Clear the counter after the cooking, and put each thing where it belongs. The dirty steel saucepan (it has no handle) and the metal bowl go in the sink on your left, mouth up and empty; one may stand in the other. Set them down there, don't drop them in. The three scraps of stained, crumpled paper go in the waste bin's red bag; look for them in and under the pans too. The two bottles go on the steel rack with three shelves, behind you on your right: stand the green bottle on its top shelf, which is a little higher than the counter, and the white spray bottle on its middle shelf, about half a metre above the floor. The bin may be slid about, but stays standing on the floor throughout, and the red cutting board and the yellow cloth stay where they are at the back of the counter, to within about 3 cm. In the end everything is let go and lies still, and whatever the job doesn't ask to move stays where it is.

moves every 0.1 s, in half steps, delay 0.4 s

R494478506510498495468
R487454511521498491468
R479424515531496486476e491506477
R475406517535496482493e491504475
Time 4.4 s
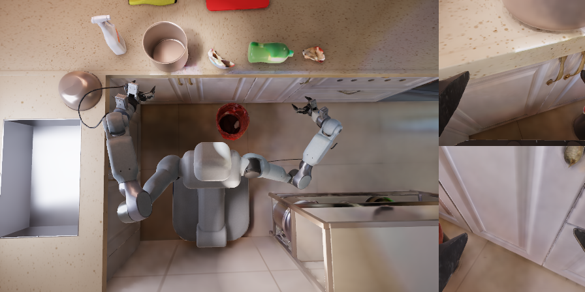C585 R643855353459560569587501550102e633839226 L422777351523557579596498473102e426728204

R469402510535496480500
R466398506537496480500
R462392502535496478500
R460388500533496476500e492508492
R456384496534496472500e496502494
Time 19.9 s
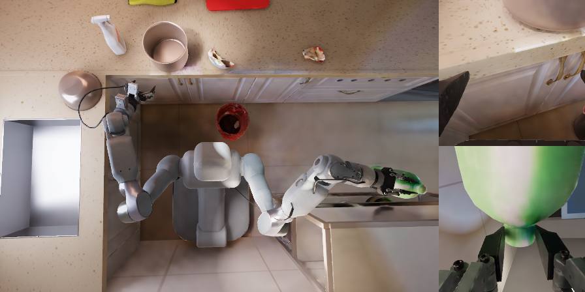C585 R676683226597497477522490597030e570742184 L422777351523557579596498473102e426728204

R539502442498516504490
R538502438498516504490e503486514
R537502440498516504490e501484516
R535502440498518502490
R536502436498518502490
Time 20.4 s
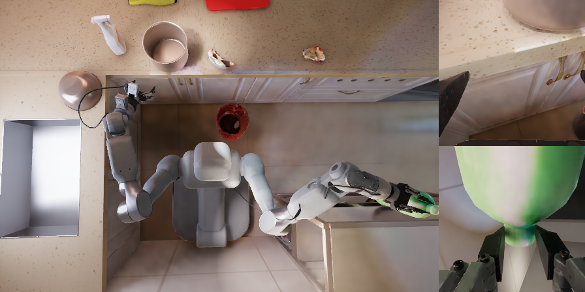C585 R686682210593498464536490593030e572741185 L422777351523557579596498473102e426728204

R537506442498516504490
R535504440496516504490
R535502440496518504490e511482525
R535504440496518506490e510480529
R533502440496518504490
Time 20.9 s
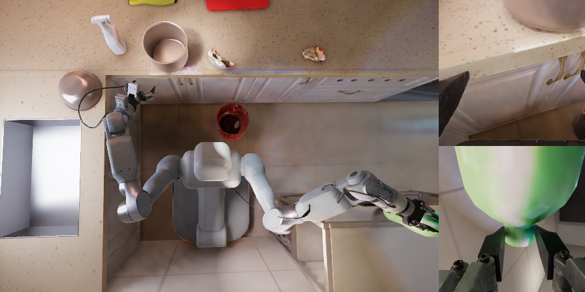C585 R695682193587499452548491587030e575739187 L422777351523557579596498473102e426728204

R532504436496518504490
R532506438496518504490
R531508440494520506490
R533510440494520506490e526482538
R531510442494520506490e526482542
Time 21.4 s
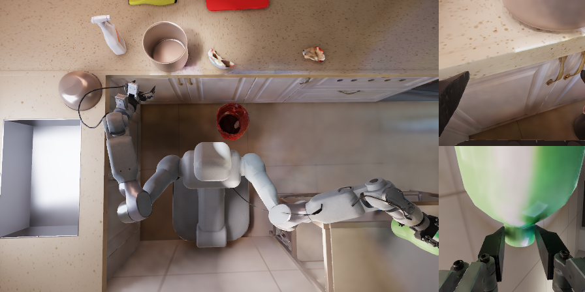C585 R704683177580501440560494580030e580737192 L422777351523557579596498473102e426728204

R514500463496514502490
R507512474496510502490
R507522480494508502490
R509526484496508504490e498494508
R502526494e490490505
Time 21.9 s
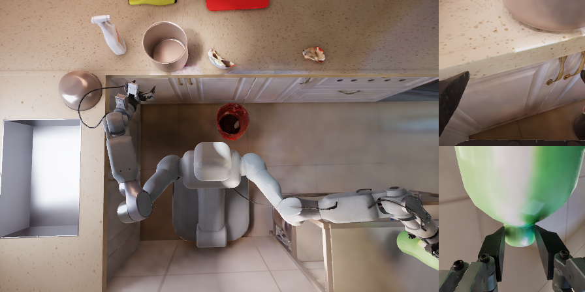C585 R712686162570502428572498570030e588736198 L422777351523557579596498473102e426728204

R496516502
R492514502
R494516500
R494514502
R494506500
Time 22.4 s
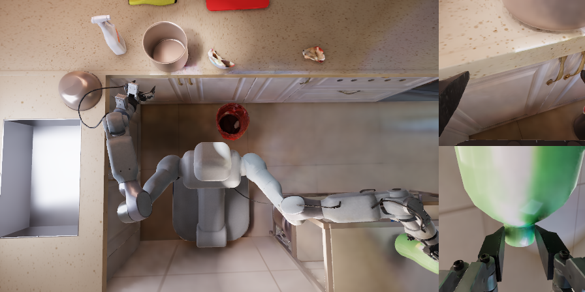C585 R714692158566502425575499566030e589736198 L422777351523557579596498473102e426728204

R496506500
R494508500e486490503
R494512500e484492501
R494504502
R496498504
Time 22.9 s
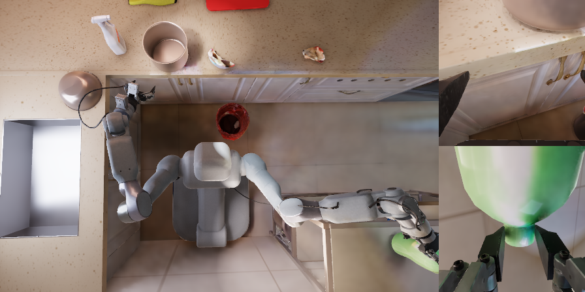C585 R714696158566501425575500566030e587737196 L422777351523557579596498473102e426728204

R494496502
R494496500
R494496500
R494496500
R496496502
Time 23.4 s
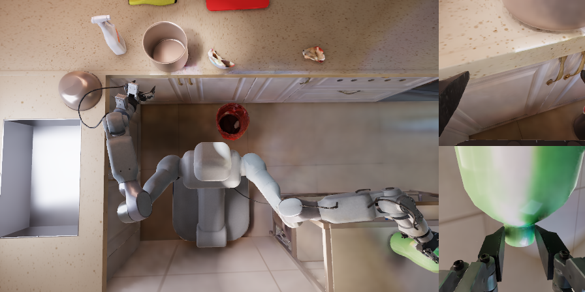C585 R714698158566501425575500566030e586736196 L422777351523557579596498473102e426728204

R498498502
hold
hold
hold
hold
R500502500
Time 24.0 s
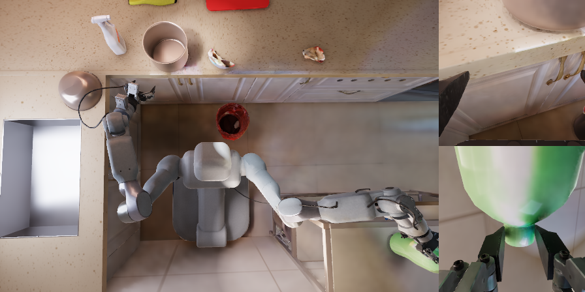C585 R714698158566501425575501566030e586736196 L422777351523557579596498473102e426728204

R500504500
R500506500
R500508500
R500510498
R500510496
R502512496
R502514496
R502516496
R502520496
